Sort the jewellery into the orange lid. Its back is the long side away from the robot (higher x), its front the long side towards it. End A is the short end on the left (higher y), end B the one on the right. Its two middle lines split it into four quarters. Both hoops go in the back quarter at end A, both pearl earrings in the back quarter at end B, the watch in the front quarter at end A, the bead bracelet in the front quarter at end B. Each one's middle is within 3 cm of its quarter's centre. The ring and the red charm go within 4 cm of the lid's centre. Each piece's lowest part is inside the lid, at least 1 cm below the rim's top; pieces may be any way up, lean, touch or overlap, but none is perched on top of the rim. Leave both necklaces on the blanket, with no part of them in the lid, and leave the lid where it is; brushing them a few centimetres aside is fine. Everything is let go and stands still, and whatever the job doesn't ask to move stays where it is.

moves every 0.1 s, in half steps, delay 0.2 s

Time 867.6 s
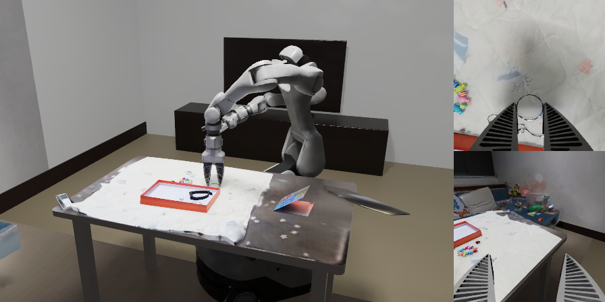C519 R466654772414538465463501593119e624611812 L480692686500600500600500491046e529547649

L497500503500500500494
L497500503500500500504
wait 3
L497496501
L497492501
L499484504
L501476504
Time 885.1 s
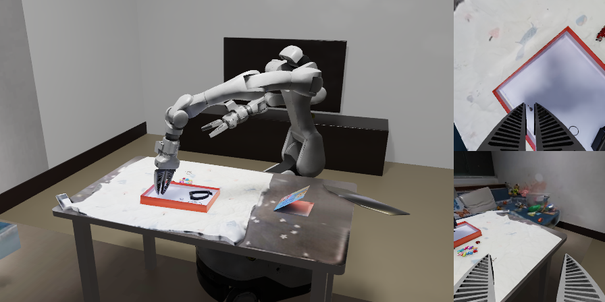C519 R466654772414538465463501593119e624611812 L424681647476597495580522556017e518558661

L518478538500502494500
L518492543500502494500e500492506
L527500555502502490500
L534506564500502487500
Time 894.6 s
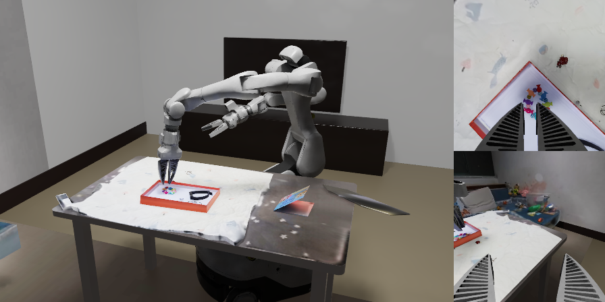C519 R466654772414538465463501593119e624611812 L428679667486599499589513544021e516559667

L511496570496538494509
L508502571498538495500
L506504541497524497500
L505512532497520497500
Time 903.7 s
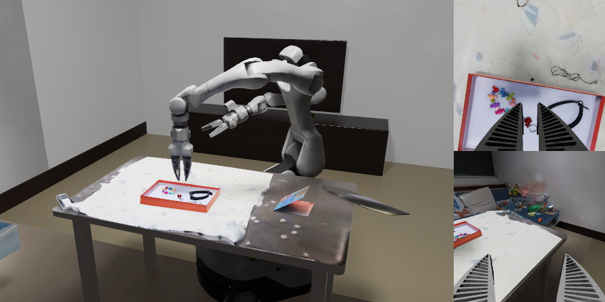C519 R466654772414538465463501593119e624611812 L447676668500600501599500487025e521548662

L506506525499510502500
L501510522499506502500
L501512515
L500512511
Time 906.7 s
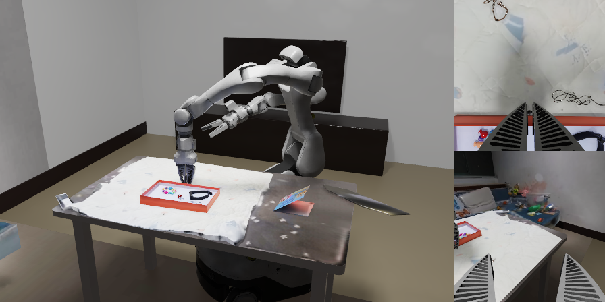C519 R466654772414538465463501593119e624611812 L450691680500600501597500474007e517554667

L500502494498500499495
L500502494497500501495
L500502494
L499500496
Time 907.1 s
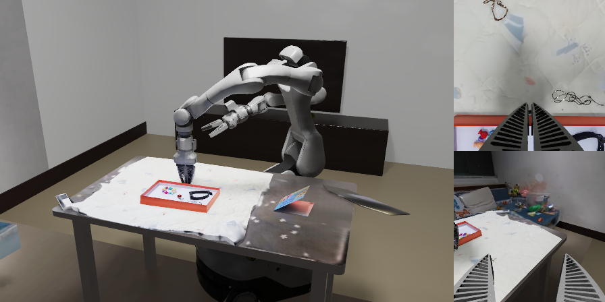C519 R466654772414538465463501593119e624611812 L450691680500600501597500474005e517554667

L497498497
L497498497
hold
hold
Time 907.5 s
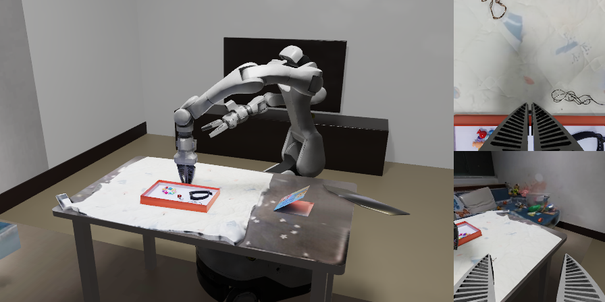C519 R466654772414538465463501593119e624611812 L450691679500600500597500474005e517553667

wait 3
L501496503
L501492503
L501486504
L502480505
L504486506
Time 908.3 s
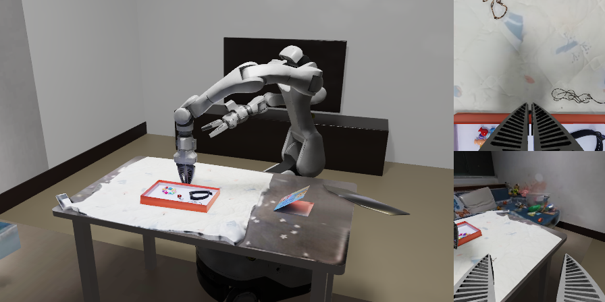C519 R466654772414538465463501593119e624611812 L449690679500600500597500474005e518553667

L504492506
L504498508
L504498508
L504498508
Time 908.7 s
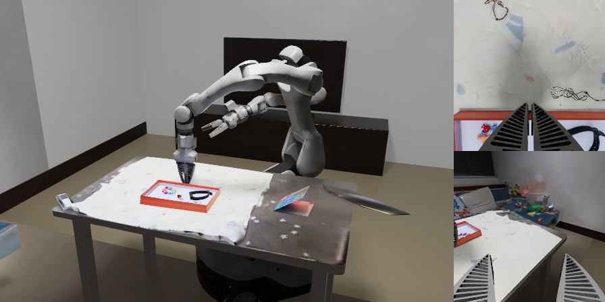C519 R466654772414538465463501593119e624611812 L450688679499600499597500474005e518551667

L504498508
L502498507
hold
hold
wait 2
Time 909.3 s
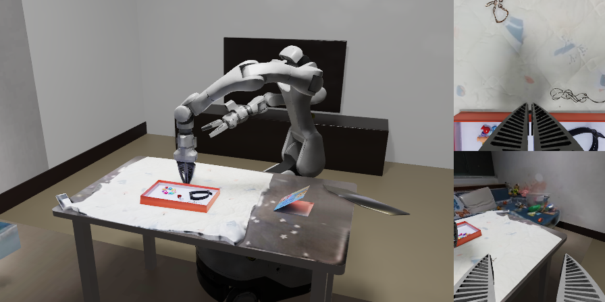C519 R466654772414538465463501593119e624611812 L450688679500600500597500474005e518550667

L501468504
L502436507
L478422484499500508495
L461426456497500514495
L451454442497500514495
L449482436496502511495
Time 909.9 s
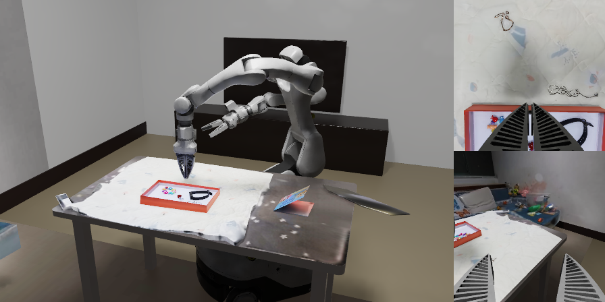C519 R466654772414538465463501593119e624611812 L448677679498600500597502475005e521545666

L450498433496502511495
L469502457497502508495e500518483
L469504457498500506495
L462506448499500508495
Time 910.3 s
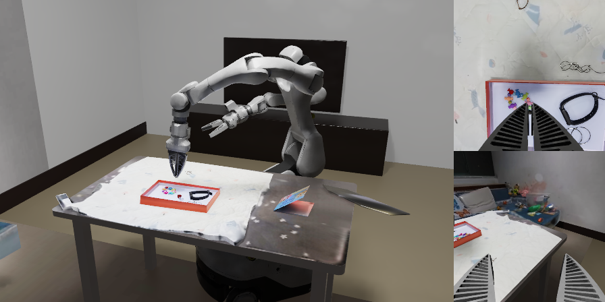C519 R466654772414538465463501593119e624611812 L439672668490599498596509474005e522544663

L456508435497500509495
L471508457498502506495
L474526461498502506495
L472540460497502508495
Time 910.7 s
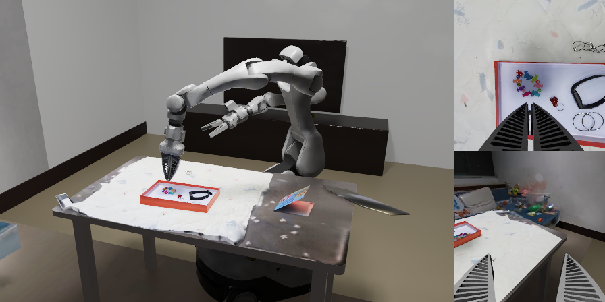C519 R466654772414538465463501593119e624611812 L431672658484599497596514475005e521549661

L473544458497502508495
L479536469498502506495
L490536481
L497534490
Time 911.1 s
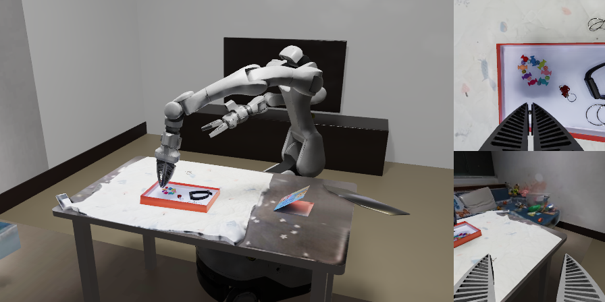C519 R466654772414538465463501593119e624611812 L426678651479598496595519474005e519555661

L502532494
L501526496
L499522496
L499520496497502501495
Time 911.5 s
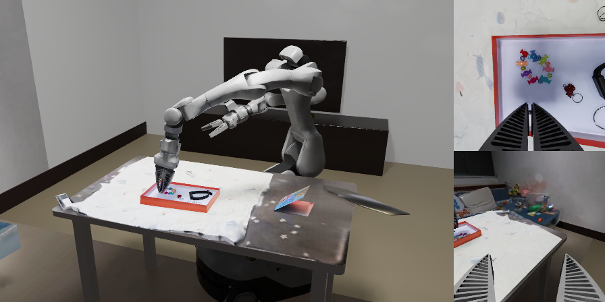C519 R466654772414538465463501593119e624611812 L425683650479598496595520475005e518559661

L499518496e501510492
L501516496
L505516493
L503516491
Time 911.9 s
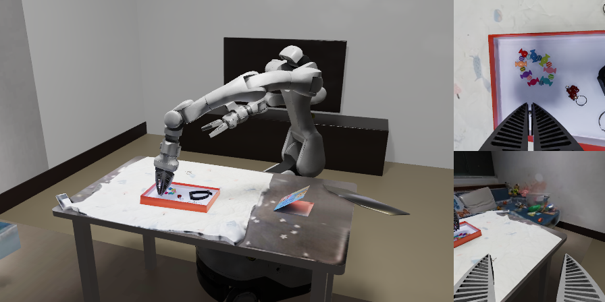C519 R466654772414538465463501593119e624611812 L424686650478597496594520473005e518561661

L501510492
L498504495497502501514
L498502495497502501510
L499502496499500502508
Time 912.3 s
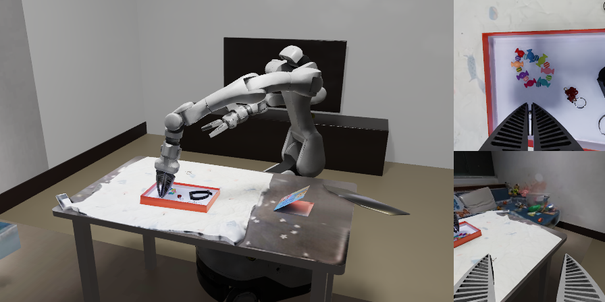C519 R466654772414538465463501593119e624611812 L425688650479598495595520474006e518563661

L498502495
L498500493
L499500496
hold
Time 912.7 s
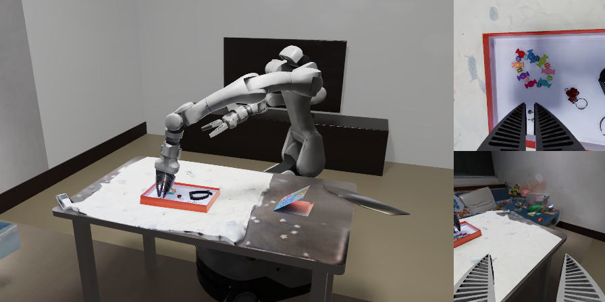C519 R466654772414538465463501593119e624611812 L425688650478597496594520474014e518562661

hold
hold
hold
hold
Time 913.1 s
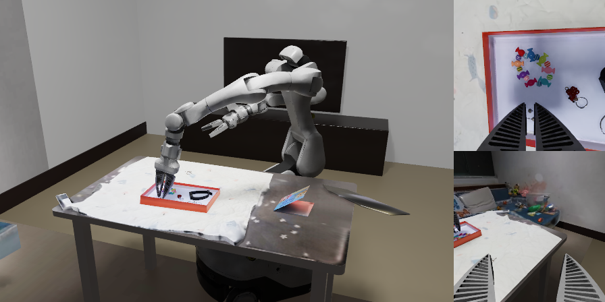C519 R466654772414538465463501593119e624611812 L425688650478597495594520474014e518562660

L503466499
L503434499
L524404498502500490540
L544392501504498482540
L549400505507498481530
L550414503508498484512
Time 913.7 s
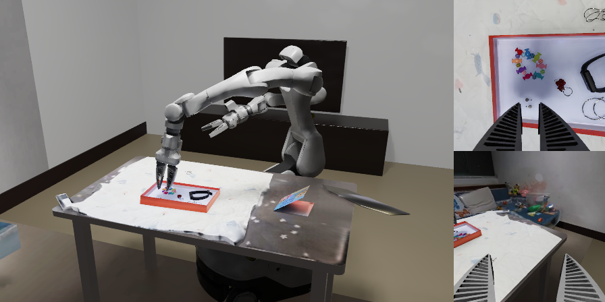C519 R466654772414538465463501593119e624611812 L429676648483598495595515474040e520554659

L530452505505500491506
L508480507
L502496511
L503498510
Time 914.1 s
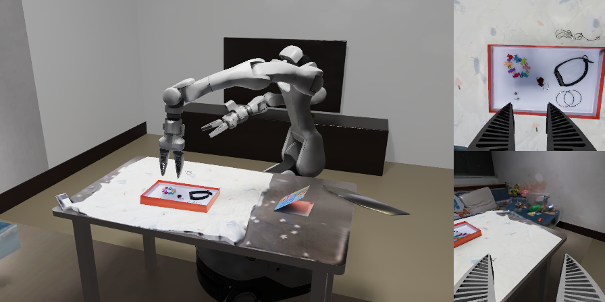C519 R466654772414538465463501593119e624611812 L436663647491600497597508476059e523547658

L503498510
L501498509
L500498506
hold
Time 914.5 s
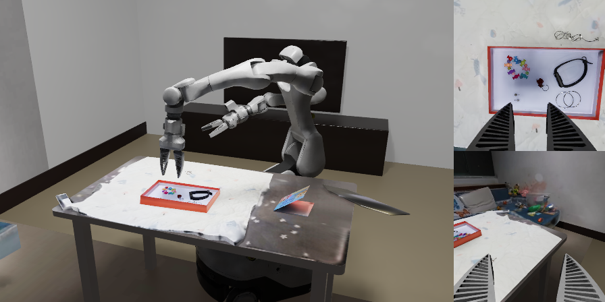C519 R466654772414538465463501593119e624611812 L437663648492600498597508475059e523547658

hold
hold
hold
hold
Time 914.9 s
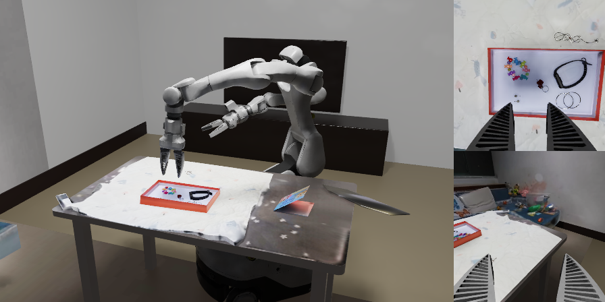C519 R466654772414538465463501593119e624611812 L437662649492600498597507475059e523547658

hold
hold
hold
hold
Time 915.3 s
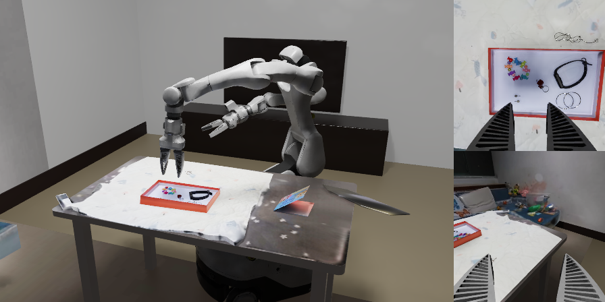C519 R466654772414538465463501593119e624611812 L437662649492600498597508475059e523547658

hold
hold
hold
hold
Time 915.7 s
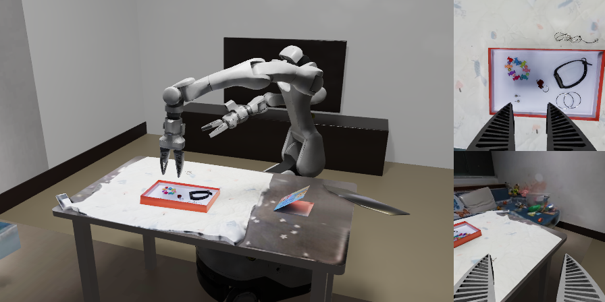C519 R466654772414538465463501593119e624611812 L437662649492600498597508475059e523547658

hold
hold
hold
hold
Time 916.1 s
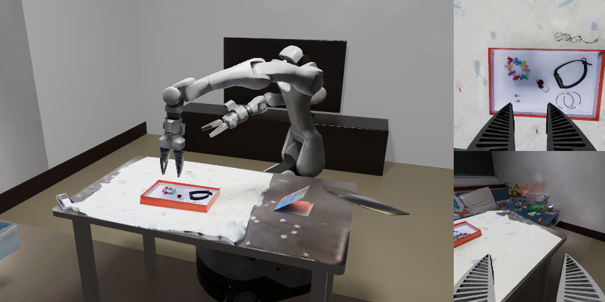C519 R466654772414538465463501593119e624611812 L437662649492600498597508475059e523547658

done
